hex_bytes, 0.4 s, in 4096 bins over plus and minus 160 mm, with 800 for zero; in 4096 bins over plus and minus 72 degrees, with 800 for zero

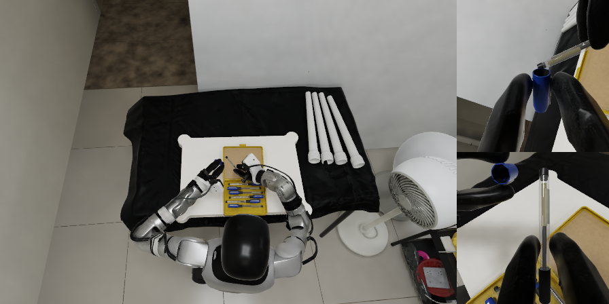R 55 960 452, -72 48 50, 60 7 79, 7. L -10 930 455, 65 1 76, 37 87 -32, 16. Camera 1155, 2 88 48, 100 -2 0

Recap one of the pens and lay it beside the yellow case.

800800800800800800FFF79B7679427F6807CD0FFF
